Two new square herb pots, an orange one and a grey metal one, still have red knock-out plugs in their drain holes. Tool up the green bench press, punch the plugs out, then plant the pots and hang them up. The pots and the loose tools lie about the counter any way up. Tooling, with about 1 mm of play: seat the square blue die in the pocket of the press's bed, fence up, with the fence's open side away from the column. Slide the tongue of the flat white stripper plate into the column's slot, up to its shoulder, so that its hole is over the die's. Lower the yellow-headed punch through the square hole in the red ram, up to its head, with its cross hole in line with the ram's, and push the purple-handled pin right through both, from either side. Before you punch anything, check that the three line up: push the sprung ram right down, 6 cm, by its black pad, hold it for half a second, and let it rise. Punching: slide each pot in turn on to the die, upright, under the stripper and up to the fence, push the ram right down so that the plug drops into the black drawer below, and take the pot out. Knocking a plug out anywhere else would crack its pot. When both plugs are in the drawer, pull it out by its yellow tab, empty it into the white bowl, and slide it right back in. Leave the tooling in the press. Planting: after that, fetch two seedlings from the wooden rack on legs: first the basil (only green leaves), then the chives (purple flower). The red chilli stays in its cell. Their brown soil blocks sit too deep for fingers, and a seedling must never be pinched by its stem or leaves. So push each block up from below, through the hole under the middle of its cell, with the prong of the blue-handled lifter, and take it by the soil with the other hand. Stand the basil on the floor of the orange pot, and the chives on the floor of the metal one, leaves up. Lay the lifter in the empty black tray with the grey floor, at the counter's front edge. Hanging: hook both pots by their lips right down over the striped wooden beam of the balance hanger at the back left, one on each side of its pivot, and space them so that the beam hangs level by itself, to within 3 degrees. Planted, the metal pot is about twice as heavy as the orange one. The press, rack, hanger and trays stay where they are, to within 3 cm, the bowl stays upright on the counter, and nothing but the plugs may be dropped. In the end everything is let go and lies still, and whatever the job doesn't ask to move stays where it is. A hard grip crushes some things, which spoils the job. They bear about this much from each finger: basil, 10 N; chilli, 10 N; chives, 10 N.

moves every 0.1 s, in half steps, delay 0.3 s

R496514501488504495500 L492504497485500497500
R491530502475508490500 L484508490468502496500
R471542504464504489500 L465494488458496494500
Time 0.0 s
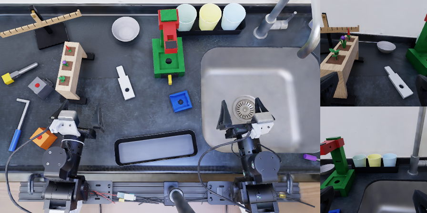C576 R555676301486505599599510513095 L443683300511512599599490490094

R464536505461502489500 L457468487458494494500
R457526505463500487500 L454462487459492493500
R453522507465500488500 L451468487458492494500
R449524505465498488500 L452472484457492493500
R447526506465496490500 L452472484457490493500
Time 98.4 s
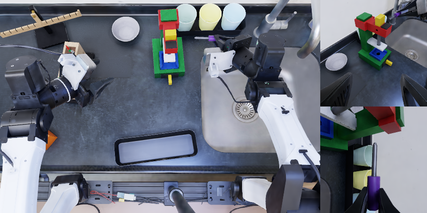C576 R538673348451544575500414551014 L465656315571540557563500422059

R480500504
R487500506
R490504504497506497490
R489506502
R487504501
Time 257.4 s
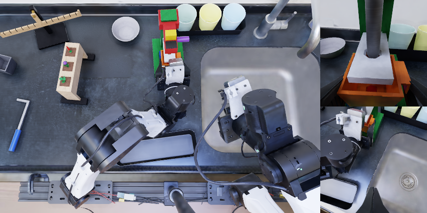C576 R539659293477580555592500540000 L507699343492517598600498508064

L499506511
L500506506
L501506502
L501506502
L501506502
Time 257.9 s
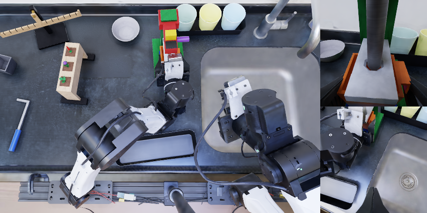C576 R539659293477580555592500540000 L506699346492516598600497509064

L501506502
L501506502
L500504500
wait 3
L502502499
L503500497502500499490
L503498497502500499530
L503498497502500499530
L500498497502500499526
L502500496
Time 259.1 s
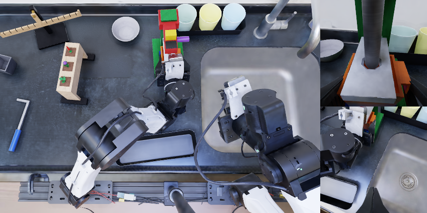C576 R539659293477580555592500540000 L507699346492517598600498508065

L499500496
L500500494
L500500494
L500500494
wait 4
L496502498
L496504498
L496504498
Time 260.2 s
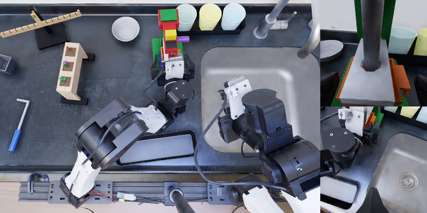C576 R539659293477580555592500540000 L507699346493517598600497508092

hold
hold
hold
hold
L494486487502496496500
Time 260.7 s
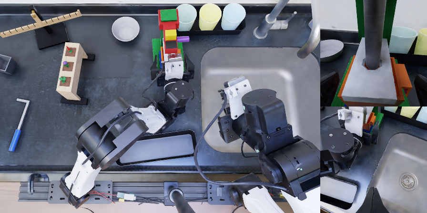C576 R539659293477580555592500540000 L507699346493517598600497508092

L489470472505492493500
L489470454503492495500
L499460440503494495500
L498442428503500492500
L489434420503502492500
L475432419500514497496
L469434421498524501500
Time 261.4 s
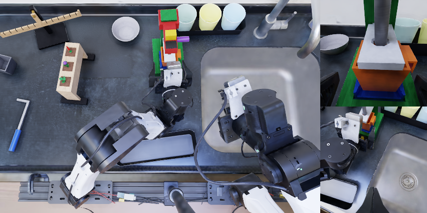C576 R539659293477580555592500540000 L505701339492519598600501508092

L477446440497524503500
L488452452497536503500
L493462458495544504500
L495466467498554504493
L505458485503558497493
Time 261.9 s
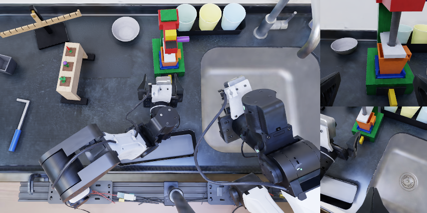C576 R539659293477580555592500540000 L499691325501519598600500499089

L510472496500558500492
L516482494498560501495
L516488488497562503494
L515496484494562505500
L515492484494562505500
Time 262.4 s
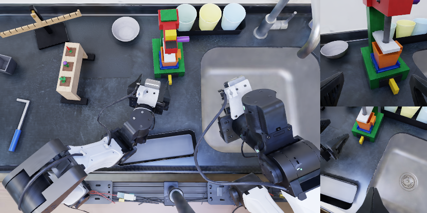C576 R539659293477580555592500540000 L494689322526522594596502472080

L518484484497562503500
L518476484498562501500
L519470486501564502500
R487488525505502503500 L521472487500560500500
R475476551511504506500 L522470489502556499500
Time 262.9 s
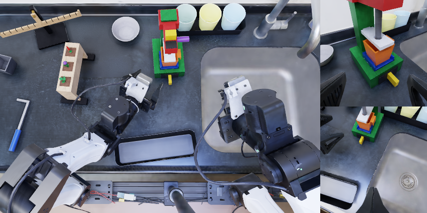C576 R539659293477580555592500540000 L492690323551527581584503446075

R462464575515506508500 L521478484499552498500
R451462590517506507500 L515486484496552501500
R445464595517504507500 L509492486493550501500
R448470590517504507500 L506492489493548501500
R450472589514504507500 L504492486494548500500
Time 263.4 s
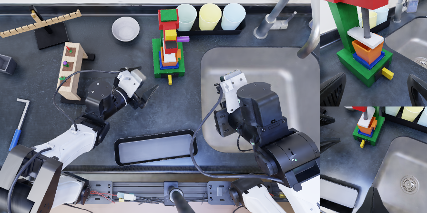C576 R535658299476580555592500540000 L491690323572530562565502424075

R447472588514504507500 L503492485494548500500
R447474586512504505500 L501490486493544498500
R447478586512504505500 L501488486493542498500
R447480588511504504500 L500488484493538498500
R447480586511504504500 L498488486492536497500
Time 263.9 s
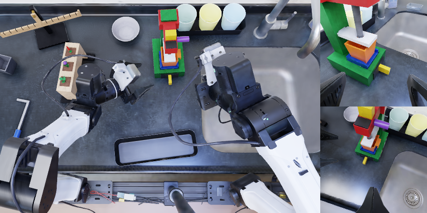C576 R526658313475579556591501541000 L489690325583532546548502412075

R447484586510502505500 L498488486492532497500
R447486586510502505500 L498488486492530497500
R450486583510502505500 L498488486492528497500
R449500576508500503500 L502490496490528495500
R453514565505498503500 L502492506490528495500
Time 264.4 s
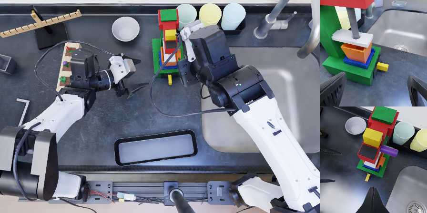C576 R516659327474579556591500542000 L487690327589534531533502406075

R467522544 L515502527489528496500
R477522528504498502500 L526508539490528495500
R485516516 L530512540490526495500
R488516510 L531512529489520494500
R491518508 L529506518489518494500
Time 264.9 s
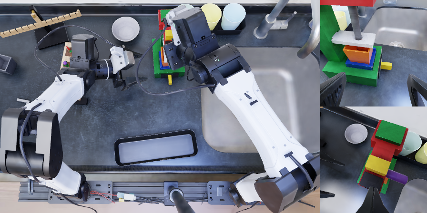C576 R509662337473579556591500542000 L487691333591535520520503402075

R492510507 L532500509491516492500
R492508507 L531496508491514492500
R494508505 L528494502491512492500
R495508504 L524492497491512492500
R497506503 L523492493491510492500
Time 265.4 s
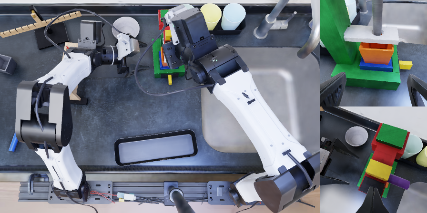C576 R508663338473577557591501543000 L489697343592537514514503401075

R498508501 L526494491491510492500
R500508500 L528496489491510492500
R502506499 L528496492491508492500
L526492493493508492500
L523484496495506491500
